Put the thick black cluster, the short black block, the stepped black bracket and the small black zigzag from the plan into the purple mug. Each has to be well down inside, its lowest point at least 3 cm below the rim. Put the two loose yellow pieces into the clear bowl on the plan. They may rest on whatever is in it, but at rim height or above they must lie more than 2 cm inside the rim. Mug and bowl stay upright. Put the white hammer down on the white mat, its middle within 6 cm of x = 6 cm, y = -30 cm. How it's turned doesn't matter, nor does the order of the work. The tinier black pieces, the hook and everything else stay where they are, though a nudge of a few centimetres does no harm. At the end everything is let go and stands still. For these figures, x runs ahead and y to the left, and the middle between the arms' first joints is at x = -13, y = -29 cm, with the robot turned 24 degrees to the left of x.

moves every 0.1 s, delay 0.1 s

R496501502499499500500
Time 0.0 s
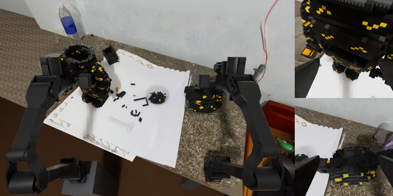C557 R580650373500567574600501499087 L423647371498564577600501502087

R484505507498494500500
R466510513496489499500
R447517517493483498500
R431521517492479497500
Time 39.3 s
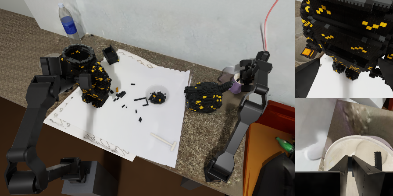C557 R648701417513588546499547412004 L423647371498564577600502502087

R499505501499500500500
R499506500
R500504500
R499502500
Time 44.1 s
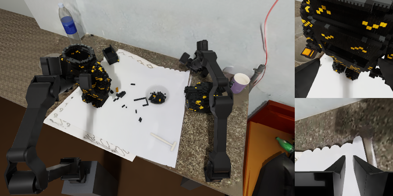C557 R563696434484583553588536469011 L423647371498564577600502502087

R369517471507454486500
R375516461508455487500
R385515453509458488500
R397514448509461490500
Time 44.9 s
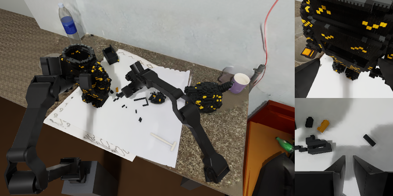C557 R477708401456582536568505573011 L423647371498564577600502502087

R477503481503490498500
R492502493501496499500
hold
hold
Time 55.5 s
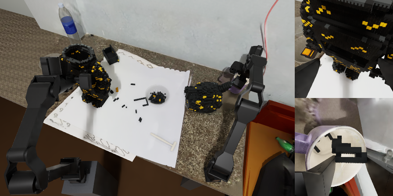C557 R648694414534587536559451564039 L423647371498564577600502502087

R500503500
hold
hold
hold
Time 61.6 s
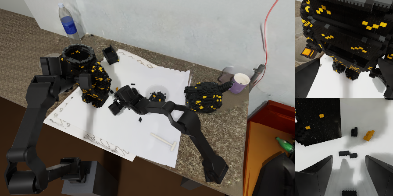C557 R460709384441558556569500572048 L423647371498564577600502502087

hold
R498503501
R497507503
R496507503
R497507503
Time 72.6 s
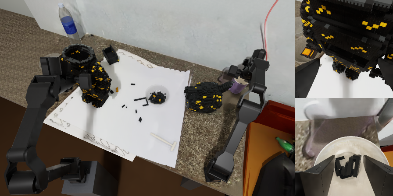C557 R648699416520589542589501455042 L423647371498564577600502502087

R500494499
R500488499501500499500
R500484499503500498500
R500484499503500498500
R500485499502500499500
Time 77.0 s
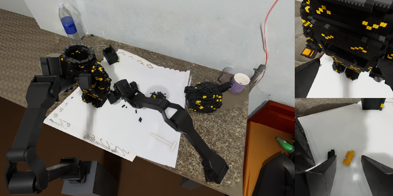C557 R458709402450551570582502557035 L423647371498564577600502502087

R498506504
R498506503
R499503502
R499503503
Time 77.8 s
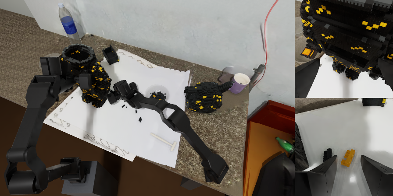C557 R457713405450550570582502557035 L423647371498564577600502502087

R498502503
R497501503
R497502503
R498502503
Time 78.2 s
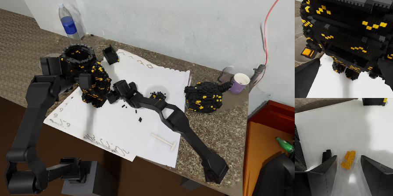C557 R456714406450550570582502557035 L423647371498564577600502502087

R498502504
R498503503
R497502503
R497501503
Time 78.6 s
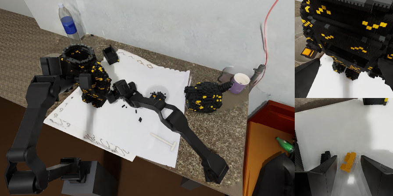C557 R455716407450550570582502557035 L423647371498564577600502502087

R499500502
hold
hold
hold
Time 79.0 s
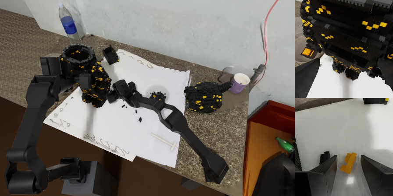C557 R455716408450551570582502557035 L423647371498564577600502502087

hold
R500500500500500500494
R499499500500500500494
R500500500500500500488
R500499500500500500488
R500501499500500500489
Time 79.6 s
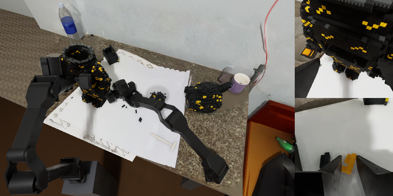C557 R455716408450550570582502557018 L423647371498564577600502502087

R500500500500500500492
R501501500500500500495
R499499500500500500493
R500500500500500500495
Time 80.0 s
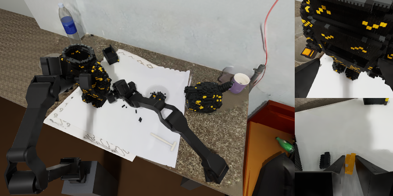C557 R455716408450550570582502557012 L423647371498564577600502502087

R500499500500500500495
R502496498500500500504
R505489499
R504490498
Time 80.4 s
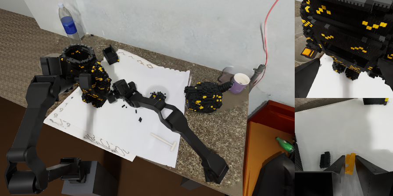C557 R455715408450551570582502557012 L423647371498564577600502502087

R505489497
R507489497
R509489496
R509488496
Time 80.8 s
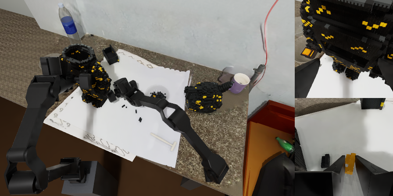C557 R458710407450551570582502557012 L423647371498564577600502502087

R508489495
R505490496
R503495499
hold
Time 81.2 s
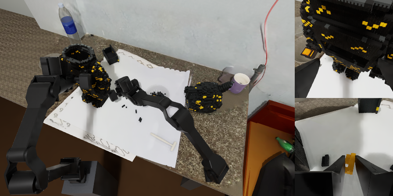C557 R460706405450550570582502557012 L423647371498564577600502502087

hold
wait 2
R504499500499501500500
R517498501497504499500
R533495499495508498500
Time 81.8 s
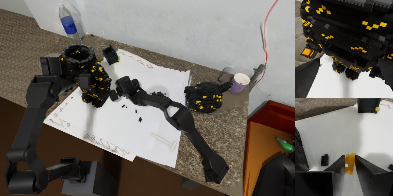C557 R462706405451551570583503556012 L423647371498564577600502502087

R549494498493512497500
R561494494492515497500
R570495489491517496500
R573496483491517496500
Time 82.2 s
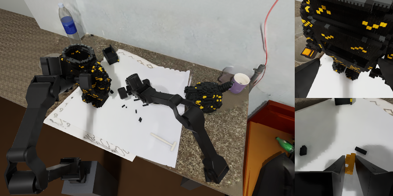C557 R482703403465560572591503541012 L423647371498564577600502502087

R573497478492517496500
R568499475493516497500
R559500476494514497500
R545501480495511498500
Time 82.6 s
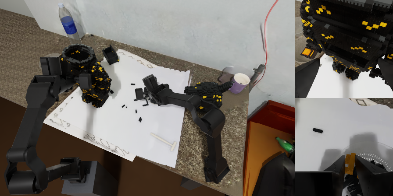C557 R510701395485569571598501519012 L423647371498564577600502502087

R528502487497507498500
R511501495
R502500499
hold
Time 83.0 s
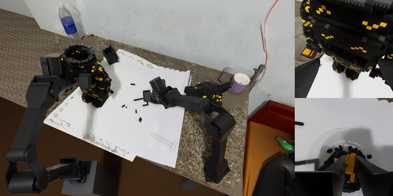C557 R520701390493571570599500510012 L423647371498564577600502502087

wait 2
R500502500
R500504500
R500505500
R500505500
R500505500
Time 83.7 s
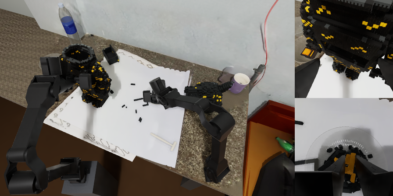C557 R520702390493571570599500511012 L423647371498564577600502502087

R500505500
R500504500
R500505500
R500506500
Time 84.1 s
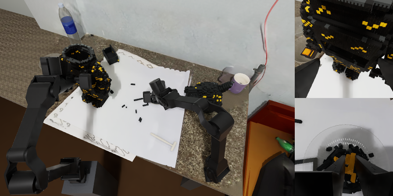C557 R520704390493571570599500511012 L423647371498564577600502502087

R500505500
R500505500
R500504500
R500502500
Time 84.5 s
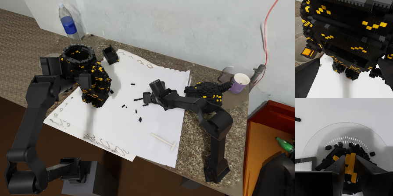C557 R520705390493571570599500511012 L423647371498564577600502502087

hold
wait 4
R500500500500500500514
R500500500500499500511
R500500500500500500506
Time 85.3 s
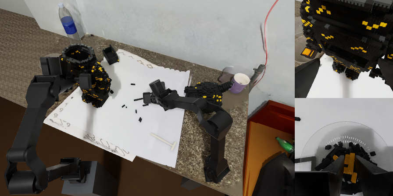C557 R520706390493571570599500511021 L423647371498564577600502502087

hold
hold
hold
hold
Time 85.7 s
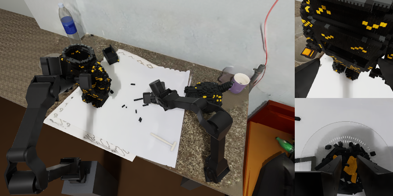C557 R520706390493571570599500511022 L423647371498564577600502502087

hold
R500494500
R500488500
R500484500
R500487500
R500487500
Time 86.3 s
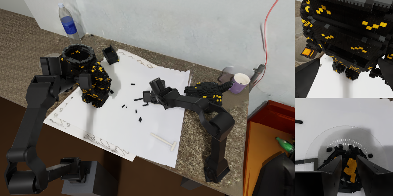C557 R520702390493571570599500511022 L423647371498564577600502502087

R500485500
R500487500
R500493500
hold
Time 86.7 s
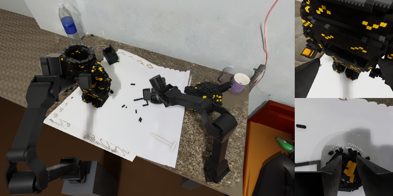C557 R520697390493571570599500511022 L423647371498564577600502502087

hold
hold
R492499503501497501500
R471502510502491502500
R444505517503483503500
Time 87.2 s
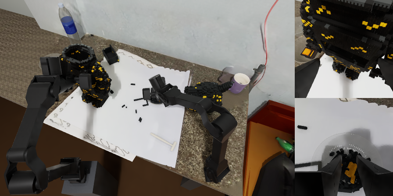C557 R518697392491571570599500513022 L423647371498564577600502502087

R420507520505475504500
R406511518507470505500
R401514512509469505500
R405515503510470505500
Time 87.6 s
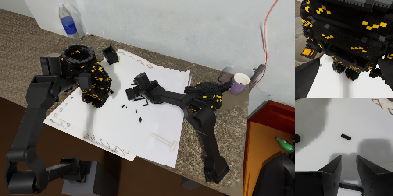C557 R486701399462564567589504546022 L423647371498564577600502502087

R418516496510473504500
R437514493508478504500
R461509493505486503500
R485504497502494501500
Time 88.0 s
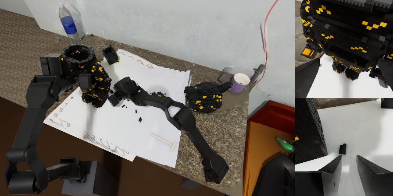C557 R456708397437554555567502574022 L423647371498564577600502502087

R498501500
hold
hold
hold
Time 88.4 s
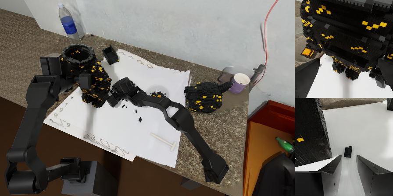C557 R454709397435553554565502576022 L423647371498564577600502502087

hold
R498504501500500500506
R497507502500500500506
R496507502
R496507502
R496506503
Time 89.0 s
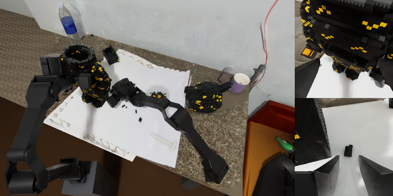C557 R453711398435553554565502576028 L423647371498564577600502502087

R497504502
R497502502
R496501502
R496502502
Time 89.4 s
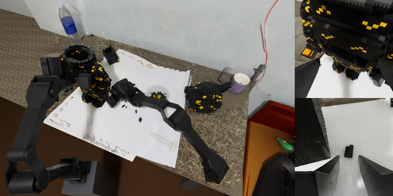C557 R452713398435553554565502576027 L423647371498564577600502502087

R497503503
R497501503
R497502502
R497502503
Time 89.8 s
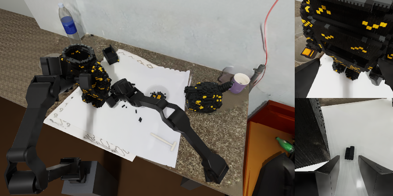C557 R450714399435553554565502576027 L423647371498564577600502502087

R497502503
R497503502
R497502503
R496503503
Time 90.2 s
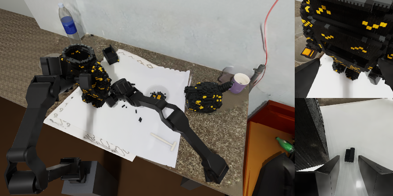C557 R449715400435553554565502576027 L423647371498564577600502502087

R496502502
R497501502
hold
hold
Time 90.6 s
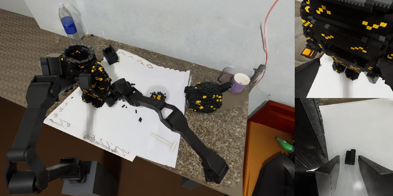C557 R448716401435553554565502576027 L423647371498564577600502502087

hold
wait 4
R500499499500500500494
R501501500500501500494
R500501500500500500488
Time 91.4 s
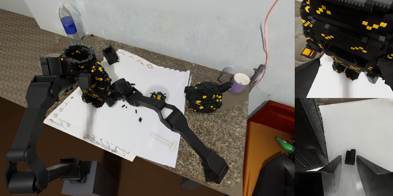C557 R448716401435553554565502576021 L423647371498564577600502502087

R500500500500500500489
R500499500500500500493
R500500500500500500493
R500500500500500500494
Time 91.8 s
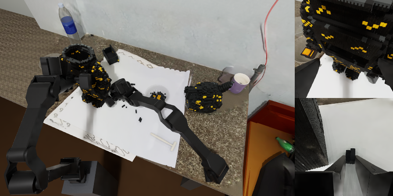C557 R448716401435553554565502576011 L423647371498564577600502502087

R500500500500500500495
R500500500500500500504
R502494500
R503488500
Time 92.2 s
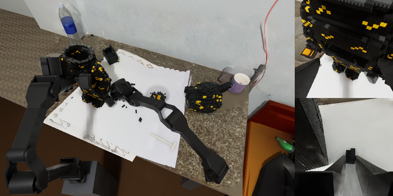C557 R448716401435553554565502576011 L423647371498564577600502502087

R503489500
R505491499
R507490498
R507487499
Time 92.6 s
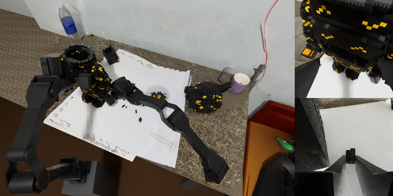C557 R450712401435553554565502576011 L423647371498564577600502502087

R505491500
R501497499
hold
hold
